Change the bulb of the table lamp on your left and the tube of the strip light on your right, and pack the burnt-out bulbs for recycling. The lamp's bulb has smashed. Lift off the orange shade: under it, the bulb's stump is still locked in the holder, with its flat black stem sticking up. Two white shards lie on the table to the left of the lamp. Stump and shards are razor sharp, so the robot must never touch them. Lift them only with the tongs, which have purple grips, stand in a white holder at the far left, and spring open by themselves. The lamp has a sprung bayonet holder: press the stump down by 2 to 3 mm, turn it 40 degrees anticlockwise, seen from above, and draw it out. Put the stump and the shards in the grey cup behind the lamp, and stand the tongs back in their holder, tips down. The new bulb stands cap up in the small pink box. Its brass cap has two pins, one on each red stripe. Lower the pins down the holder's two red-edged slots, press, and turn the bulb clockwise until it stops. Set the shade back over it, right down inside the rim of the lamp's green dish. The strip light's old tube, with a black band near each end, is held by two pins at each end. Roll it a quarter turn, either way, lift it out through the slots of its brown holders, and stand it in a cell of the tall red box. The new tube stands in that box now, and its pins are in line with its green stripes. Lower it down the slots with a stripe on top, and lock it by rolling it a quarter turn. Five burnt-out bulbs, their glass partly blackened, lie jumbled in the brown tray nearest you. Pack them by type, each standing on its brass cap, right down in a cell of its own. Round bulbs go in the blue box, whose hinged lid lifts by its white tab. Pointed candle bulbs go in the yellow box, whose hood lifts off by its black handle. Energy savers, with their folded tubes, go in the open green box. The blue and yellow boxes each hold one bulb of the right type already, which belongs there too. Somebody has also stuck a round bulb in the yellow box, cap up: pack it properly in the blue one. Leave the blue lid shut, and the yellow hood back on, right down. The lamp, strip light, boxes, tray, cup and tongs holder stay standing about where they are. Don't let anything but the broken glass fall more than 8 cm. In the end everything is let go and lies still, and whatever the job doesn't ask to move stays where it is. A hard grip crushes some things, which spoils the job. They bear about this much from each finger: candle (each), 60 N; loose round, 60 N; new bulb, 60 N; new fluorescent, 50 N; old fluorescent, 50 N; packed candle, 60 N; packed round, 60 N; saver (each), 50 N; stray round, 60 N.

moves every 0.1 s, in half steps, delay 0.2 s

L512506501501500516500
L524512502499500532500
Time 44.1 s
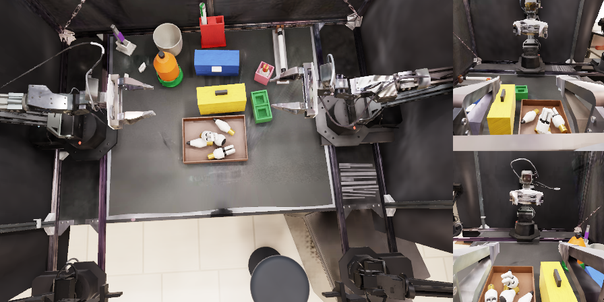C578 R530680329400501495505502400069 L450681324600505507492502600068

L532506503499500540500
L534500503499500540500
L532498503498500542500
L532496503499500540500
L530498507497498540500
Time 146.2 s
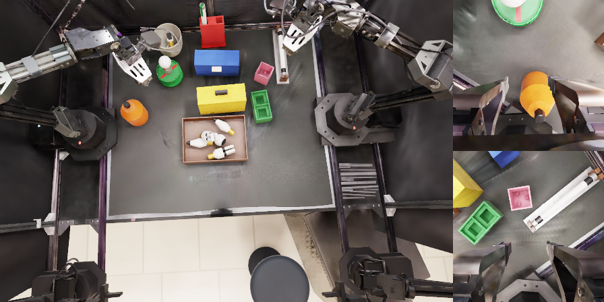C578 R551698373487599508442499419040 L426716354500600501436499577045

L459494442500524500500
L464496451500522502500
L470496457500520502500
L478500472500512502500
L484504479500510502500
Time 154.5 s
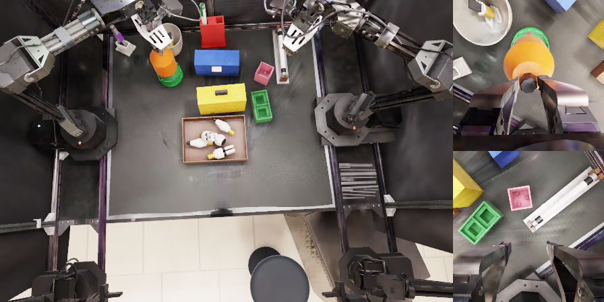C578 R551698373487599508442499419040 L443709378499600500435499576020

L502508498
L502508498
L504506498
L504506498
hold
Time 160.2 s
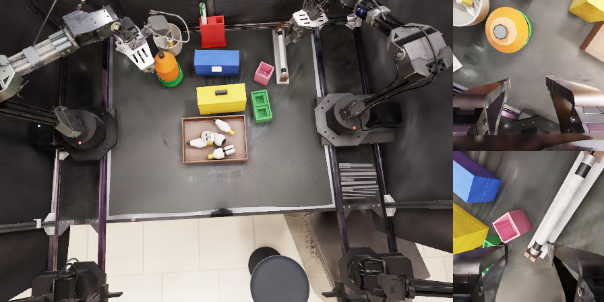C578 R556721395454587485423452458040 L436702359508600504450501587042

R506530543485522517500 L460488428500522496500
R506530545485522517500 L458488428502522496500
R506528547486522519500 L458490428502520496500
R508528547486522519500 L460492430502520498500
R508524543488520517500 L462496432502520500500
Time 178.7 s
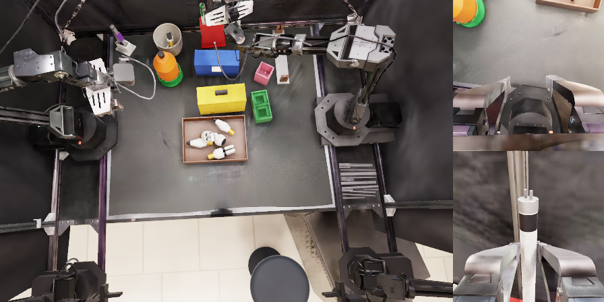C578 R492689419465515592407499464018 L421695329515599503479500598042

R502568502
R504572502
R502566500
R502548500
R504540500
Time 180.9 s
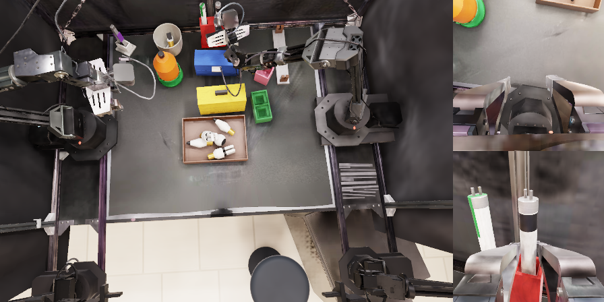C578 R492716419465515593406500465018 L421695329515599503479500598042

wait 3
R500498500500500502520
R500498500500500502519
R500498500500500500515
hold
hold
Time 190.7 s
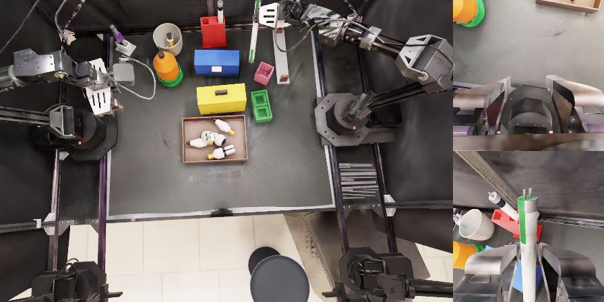C578 R525701401443568547418456464018 L421695329515599503479500598042

R543550488463494513490
R535542491469496511490
R536546497467498511490
R537558495463494511490
R534556499465496507490
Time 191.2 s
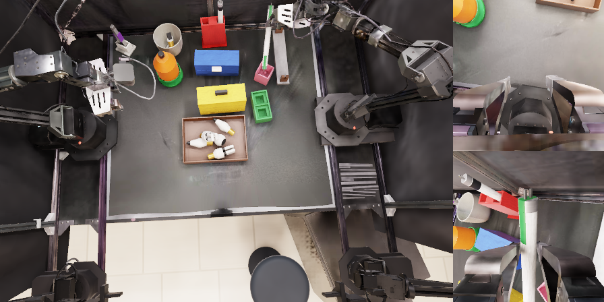C578 R535708401437572530423444471018 L421695329515599503479500598042

R535554511463498509490
R535556515463492511490
R538562527459492515490
R535558539461494515490
R520540530473496512490
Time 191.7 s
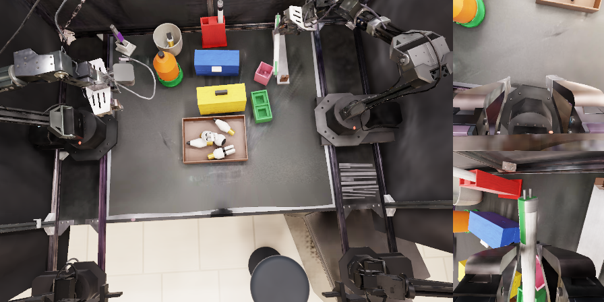C578 R545721402432573506427434482018 L421695329515599503479500598042

R512536525477494508490
R508534527479494508490
R508532523481494506490
R508528521485498507490
R502526518489498507490
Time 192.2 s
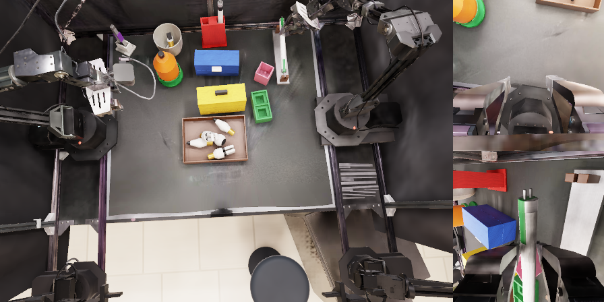C578 R550729407429570489431428492018 L421695329515599503479500598042

R500524518492498505490
R497520512496500504490
R495518508
R495518506
R495520506500500502490
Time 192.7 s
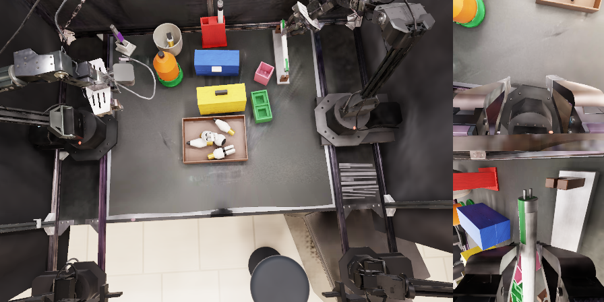C578 R552734408428568484432427494018 L421695329515599503479500598042

R498522504
R496518504
R496510504
R494506501
R494506501
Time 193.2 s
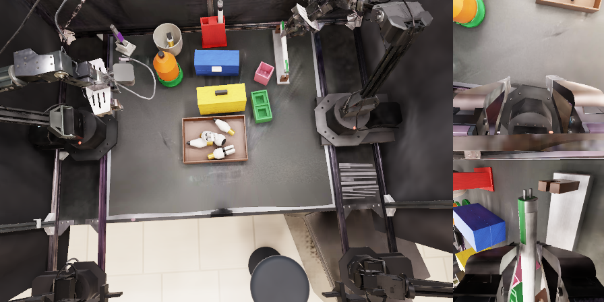C578 R552736409429569484432427493018 L421695329515599503479500598042

R494506501
R494506501
R496504502
hold
hold
hold
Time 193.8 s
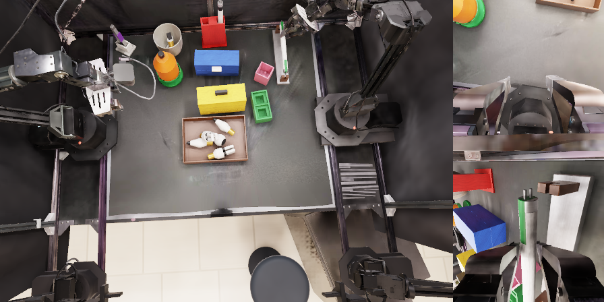C578 R551737409428568484432427494018 L421695329515599503479500598042

hold
R500504500
R502508504
R502512504
R502514502498500500490
R502508504
R502502504
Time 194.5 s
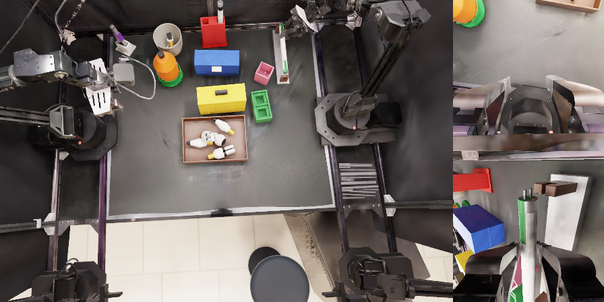C578 R552739409428567484432426494018 L421695329515599503479500598042

R502498504
R502498504
R502498504
R500498504
R500498504
R500498504
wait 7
R501504492
R503508486498500500490
R503506486
R501502484
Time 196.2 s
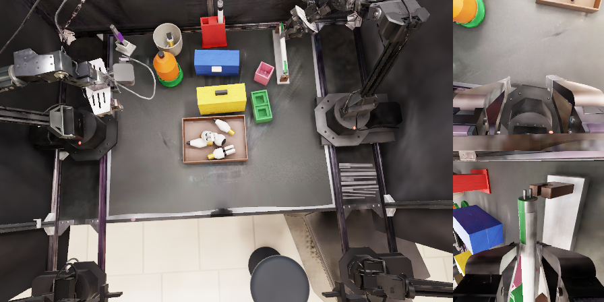C578 R552740410428567484432426494018 L421695329515599503479500598042

R501500486
R503500488
R501506490
R501514488
R503516488
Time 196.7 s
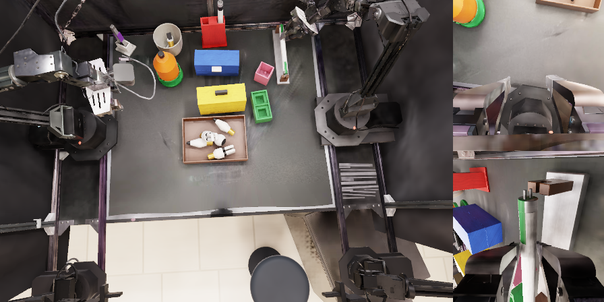C578 R552740409428567483432426495018 L421695329515599503479500598042

R501518488
R501518488
R501518488
R501518490
R501518492
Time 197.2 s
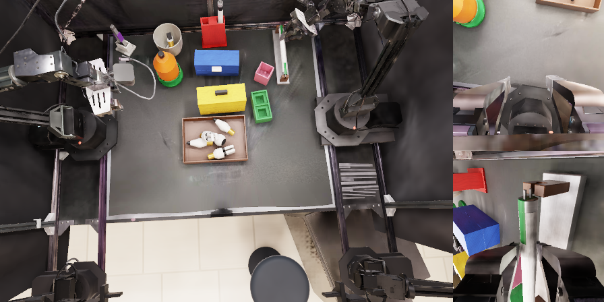C578 R552742409428567484433426494018 L421695329515599503479500598042

R500516496
R500514498
R500516498496498500490
R500516498
R500510498
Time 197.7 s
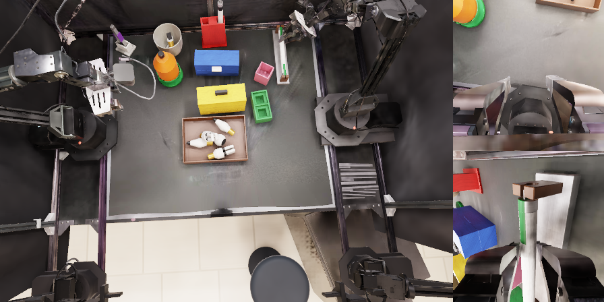C578 R552745409428567483432426496018 L421695329515599503479500598042

R500506498
R500504498
R500504496
R500504496
R500504498
R500504498
R500504496
R500504498
R500504498
R500504498
R502504498
R502504498
R500504498
R502498498501498490490
R506494499504498482490
R508494501504498476490
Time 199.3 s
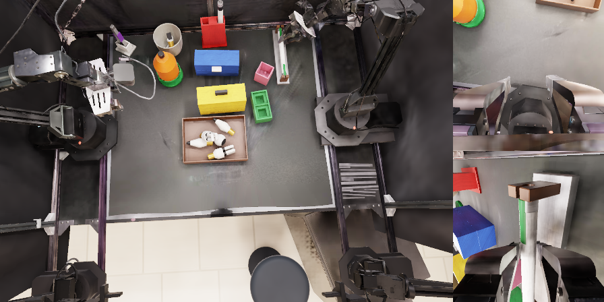C578 R552746409428567482432427496018 L421695329515599503479500598042

R506492503504498476490
R504492502504498476490
R504490502504500478490
R506490505504500474490
R506490505505500470490
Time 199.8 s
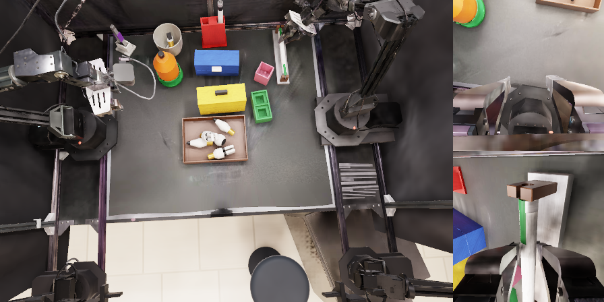C578 R552746409441579482421439495018 L421695329515599503479500598042

R506490505505500466490
R505490506505500464490
R506490505505500464490
R505490506507502464490
R508496505505502464490
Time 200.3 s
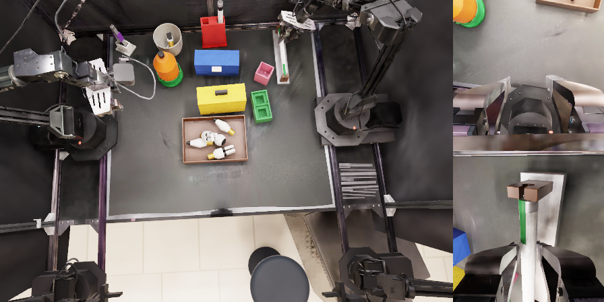C578 R553746409462591483408460494018 L421695329515599503479500598042

R508500503503500464490
R508500505503500462490
R508500505503500462490
R508498505503502462490
R508496505505502462490
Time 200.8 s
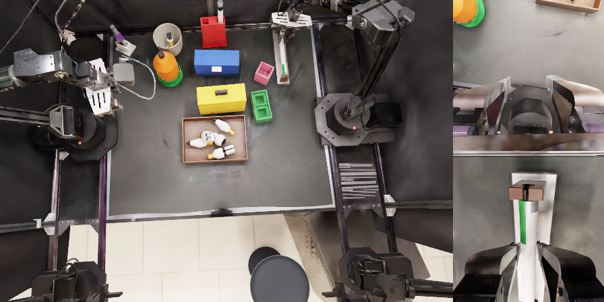C578 R553747409487598484401486493018 L421695329515599503479500598042

R508498505505502462490
R508496505505502462490
R509496507505502462490
R507494507505502462490
R507494507505502462490
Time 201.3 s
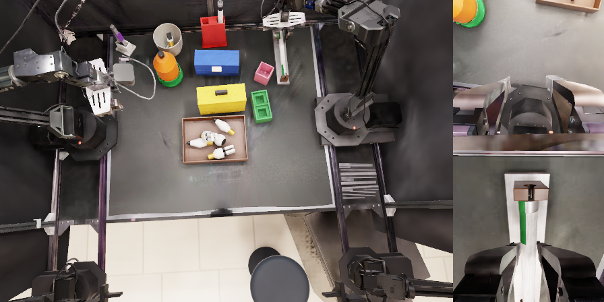C578 R554747409514598486401513493018 L421695329515599503479500598042

R507494507505502462490
R507494507505502462490
R508492505505502462490
R508492505505502464490
R506492505507502464490
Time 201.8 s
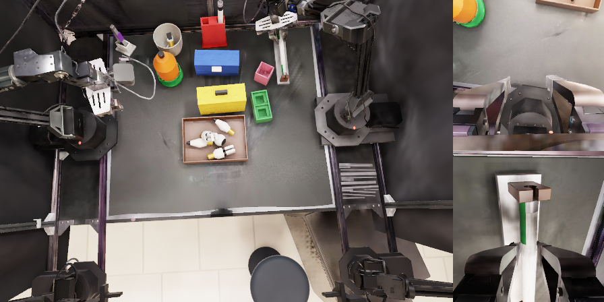C578 R554747409540591488408539494018 L421695329515599503479500598042

R505492506507502468490
R506492505506502474490
R504492504506502476490
R504490504506504476490
R502492502504504478490
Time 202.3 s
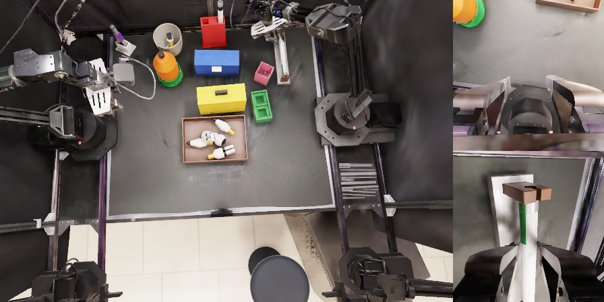C578 R555746410558581489419558494018 L421695329515599503479500598042

R498494498504504480490
R498496498503504486490
R500496498505504492490
R500494498504504496490
R498494498
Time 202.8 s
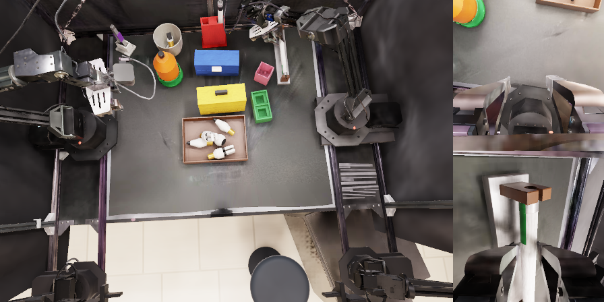C578 R555746410567573489426567494018 L421695329515599503479500598042

R498496498
R500496500
R500494498
R500494498
R500496500
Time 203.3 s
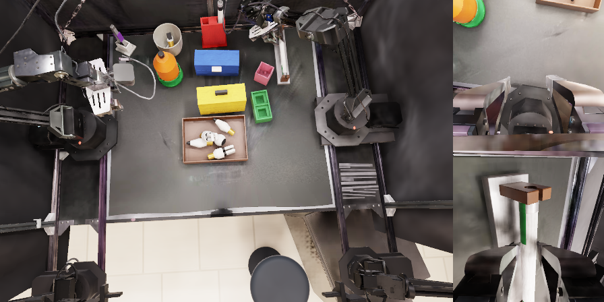C578 R555746409568573489427568495018 L421695329515599503479500598042

R500496500
R500496500
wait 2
R498496500500500502519
R498498502500500502519
R500498500500500502516
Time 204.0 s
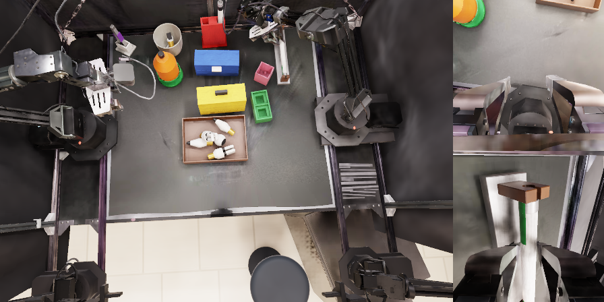C578 R555746409568572488427568496020 L421695329515599503479500598042

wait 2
R500496502
R500496502
R484480503
R467464505
R454448500500498504500
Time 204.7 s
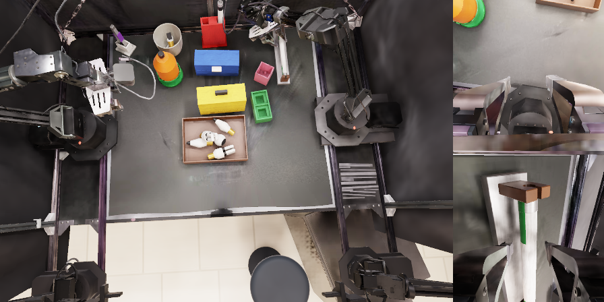C578 R555746409568573488427568496036 L421695329515599503479500598042

R450444494499494506500
R467458469493484509500
R482470450491476511500
R496476433489468513500
R501482424487464515500
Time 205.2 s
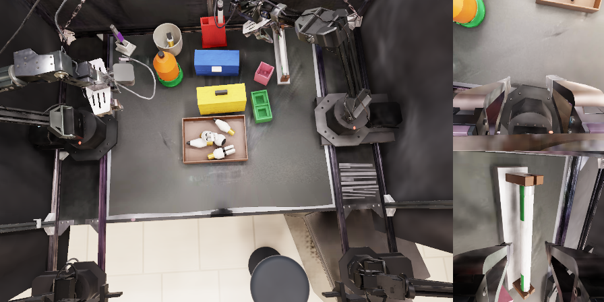C578 R548736405565576491424564489036 L421695329515599503479500598042

R499482422487462515500
R499484424486462517500
R492484425487460515500
R488486427487460515500
R480486428487460515500
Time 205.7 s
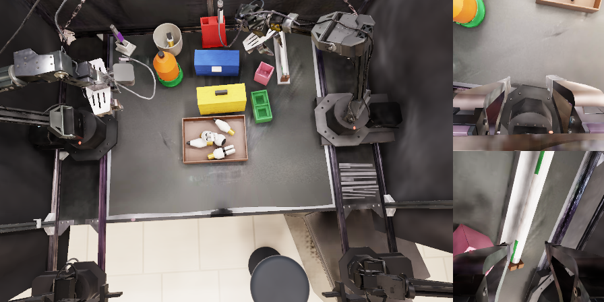C578 R547730389555583501424552461036 L421695329515599503479500598042

R474486430485462515500
R468486431485462515500
R464486433485462515500
R455484438487460515500
R449482441487462515500
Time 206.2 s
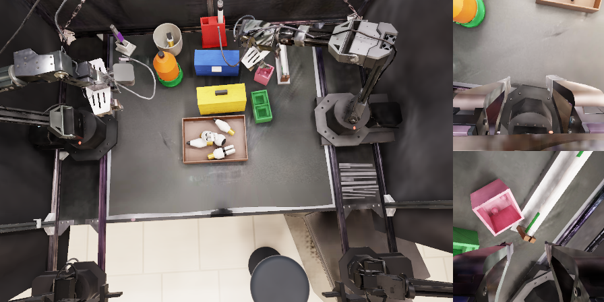C578 R540725374542590508433537435036 L421695329515599503479500598042

R463490461491474509500
R457488464491474511500
R447486461489470515500
R436484454486462517500
R430484450486460517500
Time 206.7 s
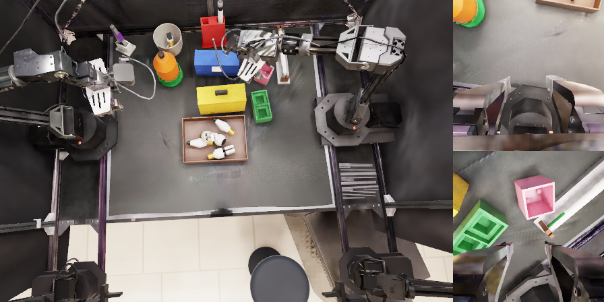C578 R532721365532594510448526419036 L421695329515599503479500598042

R426488455486460517500
R423494459487462515500
R419496465485462515500
R417498467485460515500
R416498469485460515500
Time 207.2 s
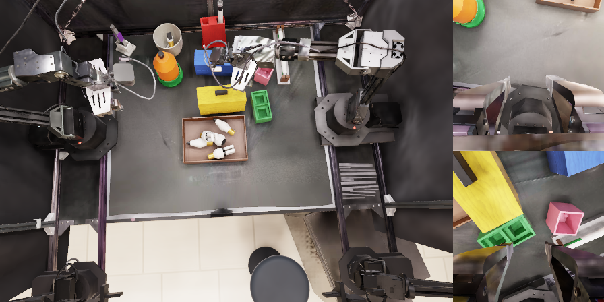C578 R518717355517598508473512405036 L421695329515599503479500598042

R418496469487464515500
R440502479489476509500
R445504481491478507500
R449504484491480507500
R453504482491480507500
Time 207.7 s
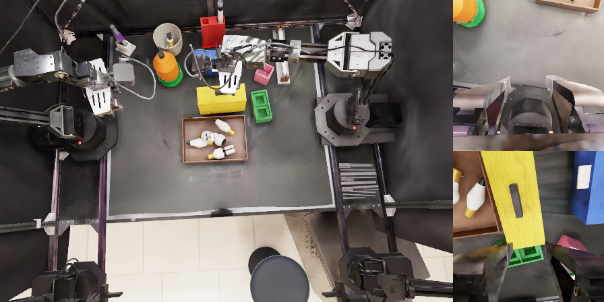C578 R505714351505600503495503400036 L421695329515599503479500598042

R457508482492482505500
R461514487494484505500
R467516487496488504500
R475520492498492502500
R482526494
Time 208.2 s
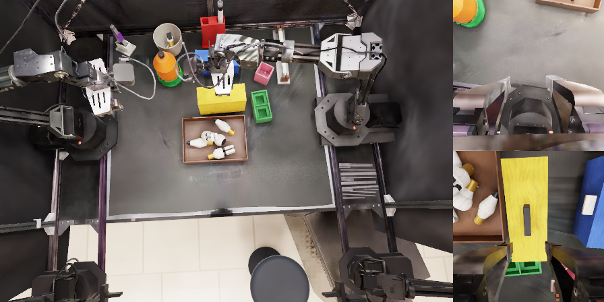C578 R498713349500600499507499400036 L421695329515599503479500598042

R486528497
R490530501
R494534501500496498500
R496532500
R496526498
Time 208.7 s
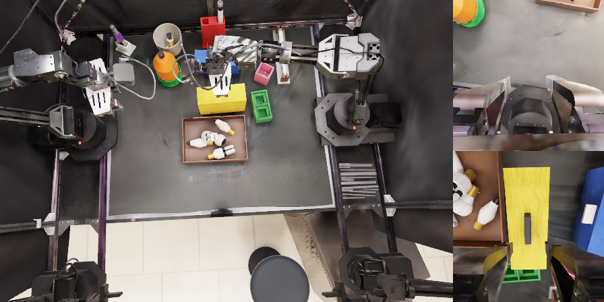C578 R496714349498600500509500400036 L421695329515599503479500598042

R496522496
R498522498
R498522498
R498522498
R498518498
R498510498
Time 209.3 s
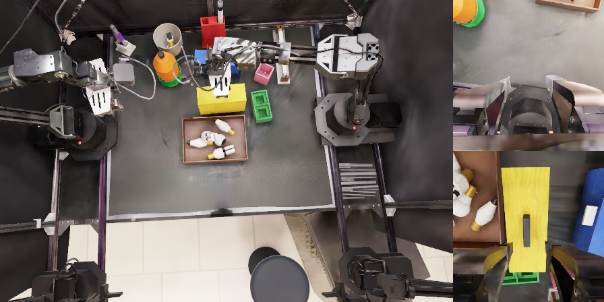C578 R496716349499600500509500400036 L421695329515599503479500598042

R500506498
hold
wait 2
R500516500
R500526500
R500526500
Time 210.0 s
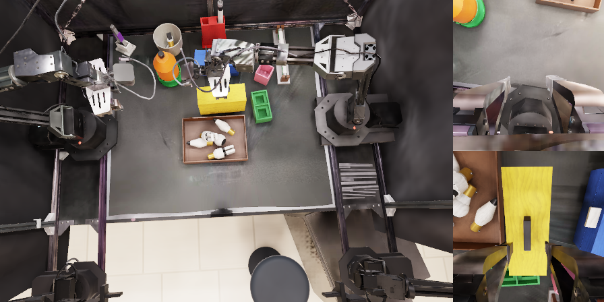C578 R496718349500600500510500400036 L421695329515599503479500598042

R500522500
R500520500
R500520500
R500518500
R500512500
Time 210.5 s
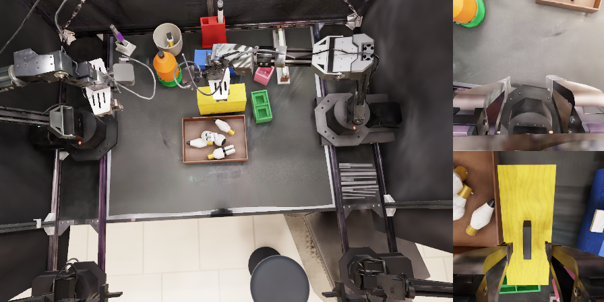C578 R496724349500600500510500400036 L421695329515599503479500598042

R500512500
R500512500
R500512500
R502506500
hold
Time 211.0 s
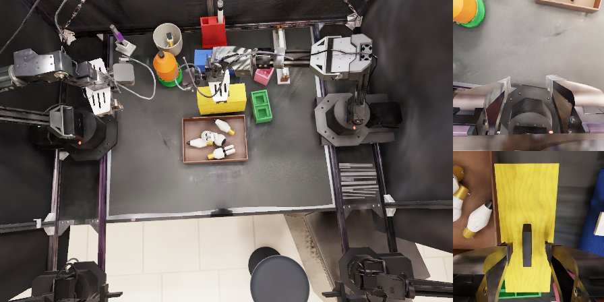C578 R496727349500600500510500400036 L421695329515599503479500598042

hold
hold
R500500500500500500464
R500500500500500500464
R500500500500500500479
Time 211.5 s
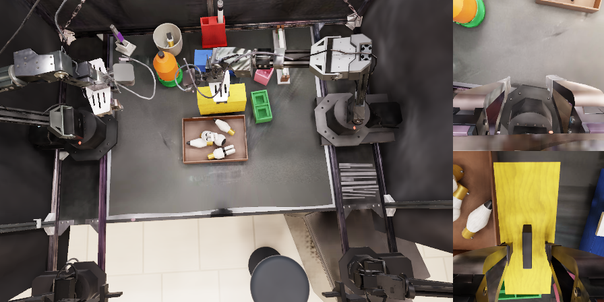C578 R496727349500600500510500400029 L421695329515599503479500598042

R498498500500500500491
R498498500500500500491
R500498500500500500491
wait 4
R494478501502500504491
R490458501501500506491
R490450501501500508491
R490448501501500508491
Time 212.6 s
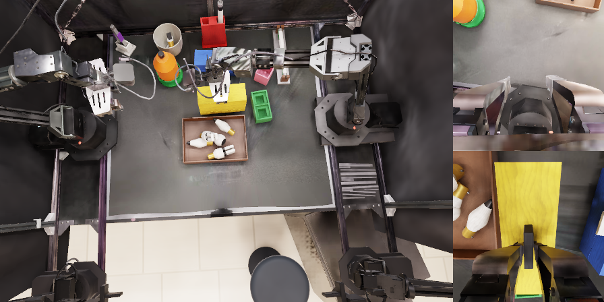C578 R496726349501600499510499400010 L421695329515599503479500598042

R490446501501500508491
R492442501501500508491
R494424501501500508491
R494406501501500508491
R494396499501500508491
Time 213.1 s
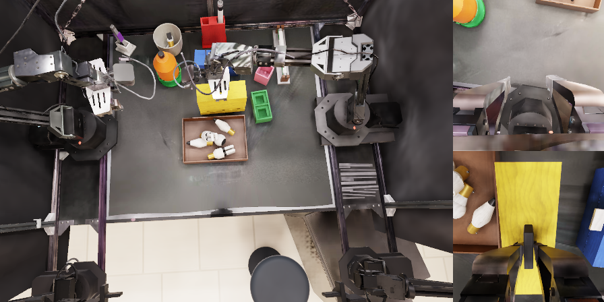C578 R496720349500600499510499400010 L421695329515599503479500598042

R496392500501500508491
R502410496501500508491
R509428491501500508491
R530452475501500506491
R550468460
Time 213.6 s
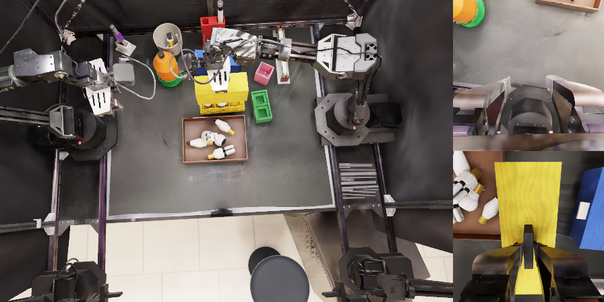C578 R497705348501600499510499400010 L421695329515599503479500598042

R549482464
R554486460
R560488459
R566488452
R549488464
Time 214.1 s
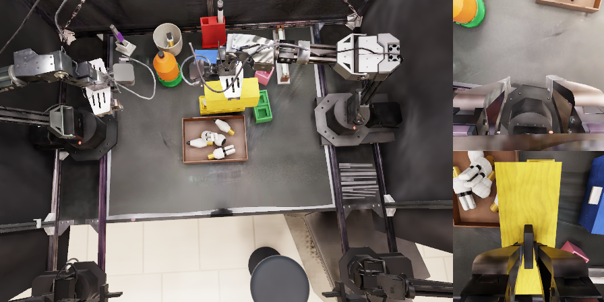C578 R507702340499600500509500400010 L421695329515599503479500598042

R549492464
R558494461
R566494454
R549496464
R549500464
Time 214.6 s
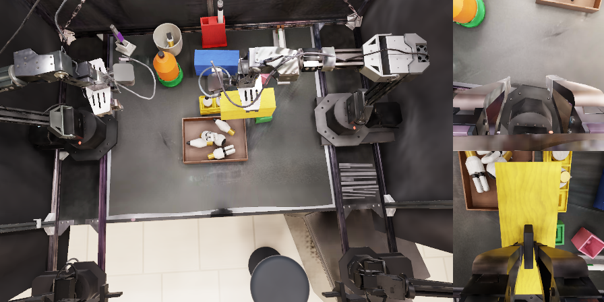C578 R520701331499600500509500400010 L421695329515599503479500598042

R558504461
R566504452
R547502464
R547514468
R551528464
